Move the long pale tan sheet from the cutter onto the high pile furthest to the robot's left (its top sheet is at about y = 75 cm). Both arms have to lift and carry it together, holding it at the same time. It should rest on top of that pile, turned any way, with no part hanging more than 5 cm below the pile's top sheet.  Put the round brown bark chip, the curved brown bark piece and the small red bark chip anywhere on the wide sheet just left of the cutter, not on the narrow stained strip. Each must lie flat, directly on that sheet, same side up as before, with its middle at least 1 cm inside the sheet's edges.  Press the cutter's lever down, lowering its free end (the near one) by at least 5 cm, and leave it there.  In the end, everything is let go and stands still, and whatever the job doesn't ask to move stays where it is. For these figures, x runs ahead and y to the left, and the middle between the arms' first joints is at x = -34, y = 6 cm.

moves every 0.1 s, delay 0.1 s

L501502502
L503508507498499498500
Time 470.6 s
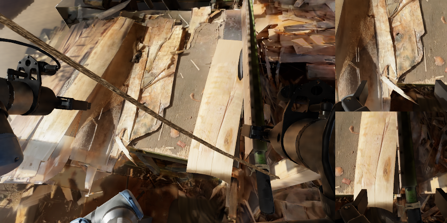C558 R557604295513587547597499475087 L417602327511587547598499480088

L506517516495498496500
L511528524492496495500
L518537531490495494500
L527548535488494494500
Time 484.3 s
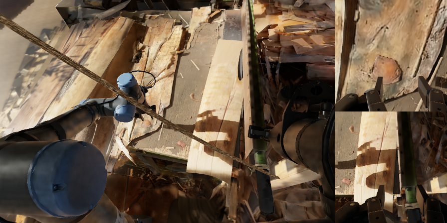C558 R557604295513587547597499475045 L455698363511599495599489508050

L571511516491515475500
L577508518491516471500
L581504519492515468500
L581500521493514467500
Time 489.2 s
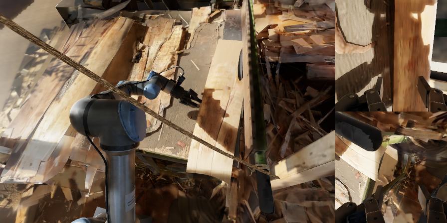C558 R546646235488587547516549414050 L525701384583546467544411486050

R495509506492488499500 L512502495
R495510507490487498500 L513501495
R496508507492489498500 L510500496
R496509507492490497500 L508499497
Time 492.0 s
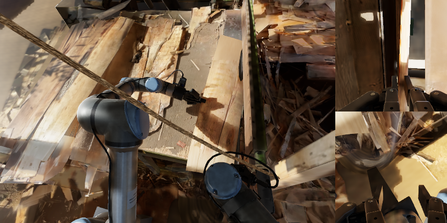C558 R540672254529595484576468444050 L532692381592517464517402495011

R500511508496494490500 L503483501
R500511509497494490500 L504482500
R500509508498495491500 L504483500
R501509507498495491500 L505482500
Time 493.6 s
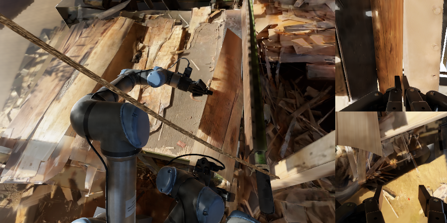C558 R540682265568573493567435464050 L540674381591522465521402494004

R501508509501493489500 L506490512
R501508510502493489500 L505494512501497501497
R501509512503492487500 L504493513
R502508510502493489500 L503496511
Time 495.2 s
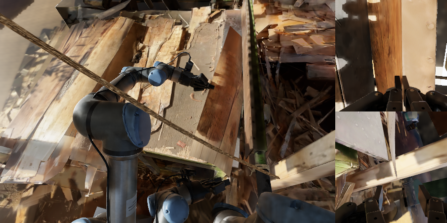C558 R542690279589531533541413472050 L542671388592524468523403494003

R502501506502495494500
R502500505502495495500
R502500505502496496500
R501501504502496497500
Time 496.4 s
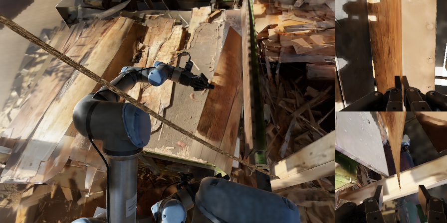C558 R543690284587519546534410472050 L542671388592524468523403494003

R501500502501498497500
R501500503501497498500
R501500503501497498500
R501500503501497498500
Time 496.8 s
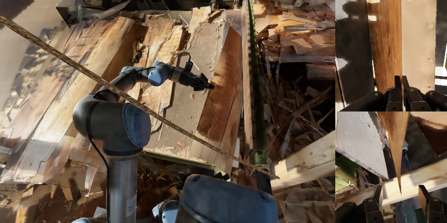C558 R543690285586515549532410471050 L542671388592524468523403494003

R501500502501498498500
hold
hold
hold
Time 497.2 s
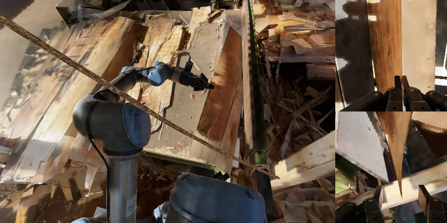C558 R543690285585513551532410471050 L542671388592524468523403494003

hold
R502500502500499499491
R502499504501498499491
R503499505501497499492
R503499504
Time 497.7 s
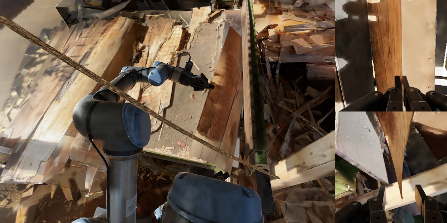C558 R543690286584512552531410471041 L542671388592524468523403494003

R503500503501498499500
R503500503
R502500503501498499500
R502500503500498500491
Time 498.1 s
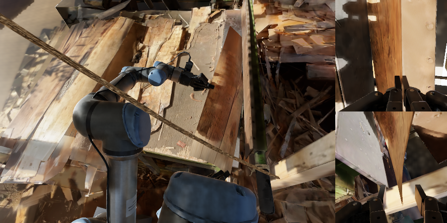C558 R544690288583511555531410471041 L542671388592524468523403494003

R502500502500498500491
R502500502500499500491
R501500502
R501500503501499499500
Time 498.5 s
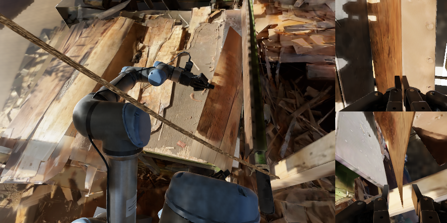C558 R545690288582511556532410471032 L542671388592524468523403494003

R501500503
R502500503501498499500
R502499502
R502499502
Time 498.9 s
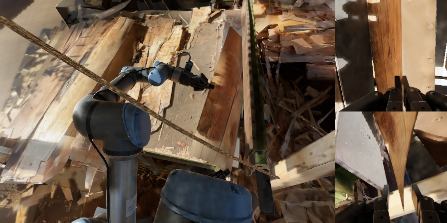C558 R545690290581509558531410471032 L542671388592524468523403494003

R501500502500499500500
R502500502
hold
hold
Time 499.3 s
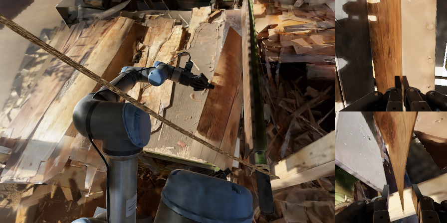C558 R546690290580509559531409471032 L542671388592524468523403494003

hold
hold
R500500500501500500468
R500500500501499500468
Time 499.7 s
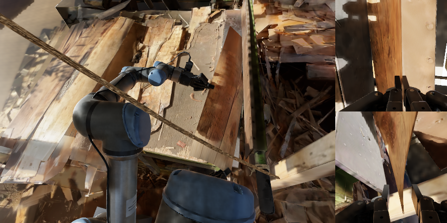C558 R546690290580509559531410471032 L542671388592524468523403494003

R500500500500499500469
R500500500500500500485
R500500500500500500492
R500500500500500500492
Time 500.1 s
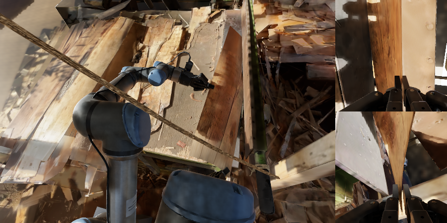C558 R546690290580509559532410471008 L542671388592524468523403494003

R500500500500500500492
hold
hold
hold
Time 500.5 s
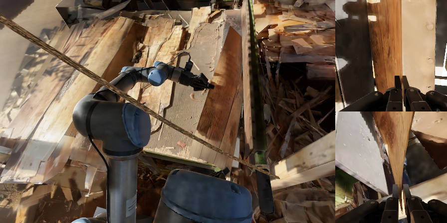C558 R546690290580509559532410471008 L542671388592524468523403494003

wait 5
R498498501500499501492 L496497501501499501497
R496497502 L493494501501498502497
R493496503501498502492 L488492502501497503497
R493496504501497503492 L487491502501497503497
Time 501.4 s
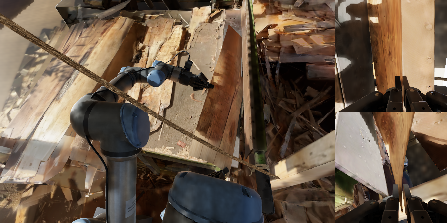C558 R545689291580510560533410471008 L541670389592525470525403493003

R492495504502497504492 L486491503501498503497
R494495503501498503492 L489493502501498503497
R500500500500500500492 L500500500500500500497
R500500500500500500492 L500500500
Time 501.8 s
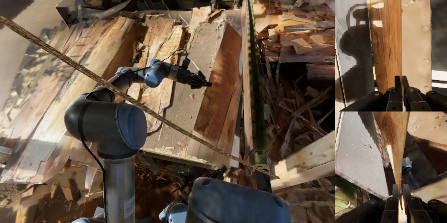C558 R543688292578511562537412471008 L538667389592528472527404493004

L510506500
L504504500
L503505500
L500503500
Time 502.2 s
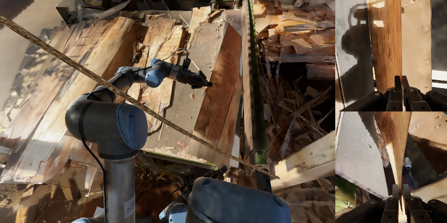C558 R543688292578511562536411471008 L540667389592528472527404493003

L500503500
R499499501 L499501500
R498499501501499501492 L497499500501499500497
R496498502 L494496500
R496498502502498501492 L492494500502498501497
R495496503501498502492 L489491500501498503497
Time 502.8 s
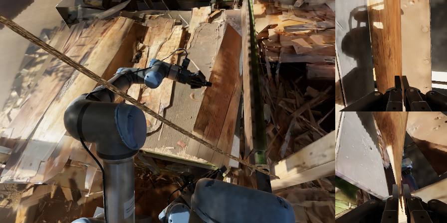C558 R542687292577511563537412470008 L538667390592528473527404492003

R494496503502497503492 L487490501501498503497
R495496503501498502492 L489492501501498503497
R495497503501498501492 L489493501501498502497
R495496503501498502492 L488492501502497503497
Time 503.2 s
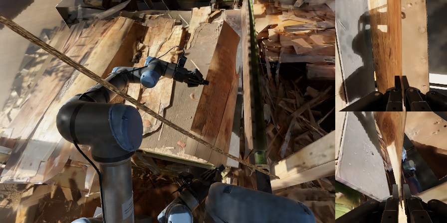C558 R540686293575512565540414469008 L534664390592531476530405491003

R493496504501497503492 L486491501501498503497
R493496504501497503492 L486490501501498503497
R493496504501497503492 L486491501501498503497
R493496504501497503492 L486490501502497503497
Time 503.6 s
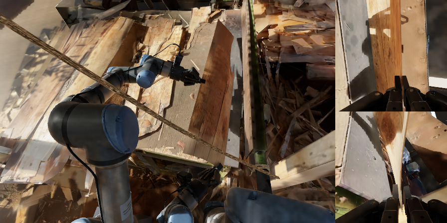C558 R538684294572514567545416470008 L529661391591535480534406491003

R493496504501497503492 L486491501502497503497
R493496504501497502492 L486491501501497503497
R493496504501497502492 L486491501501497503497
R494497503501497502492 L489492500501498503497
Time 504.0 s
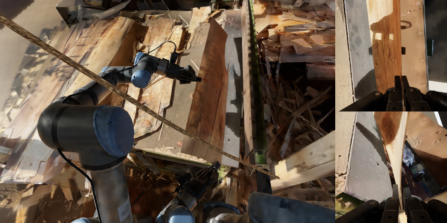C558 R535683296569516570549418470008 L524658391591538484537408491003

R494497504501497503492 L488492500501498503497
R493497504501497503492 L488492500501498503497
R492496504501497503492 L485492501501497503497
R492496504501497502492 L486492500501497503497
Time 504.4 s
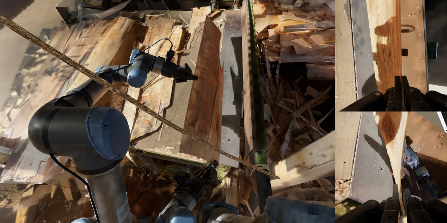C558 R533682297567517572552420471008 L520655392590541486540409491003

R492496504501497503492 L485492500501497503497
R493497504501497502492 L488492500500497503497
R493496503501497503492 L489493500500498503497
R493496504501497502492 L488493500500498503497
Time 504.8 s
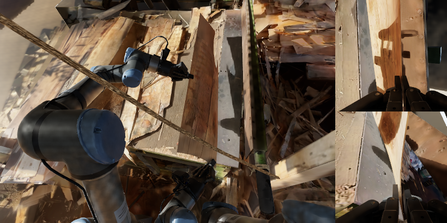C558 R530681298564519575556422472008 L515652392589545490544411492003

R492496504501497503492 L486492500501497503497
R492496504501497503492 L485492500501497503497
R491496504501497503492 L486492500501497503497
R492497504500497502492 L488493500501498503497
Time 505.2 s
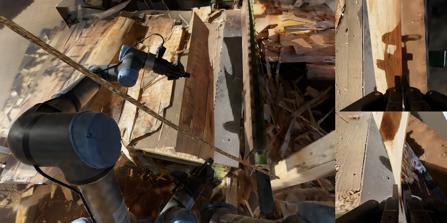C558 R527679299560520577560425473008 L510649393587548494548412492003

R492497503500497502492 L488493500500497503497
R492496503500497503492 L487493499500497503497
R491496504501497503492 L485492499500497503497
R491496504501497503492 L485492500501497503497
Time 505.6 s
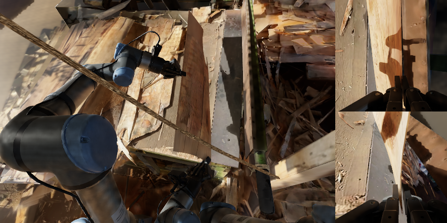C558 R525678300557522579563427475008 L505647393586551497551414494003

R491496504501497503492 L486492500501497503497
R492496503501497503492 L488494499500498503497
R492497503501497502492 L488494499500498503497
R491496503500497502492 L487494499500498503497
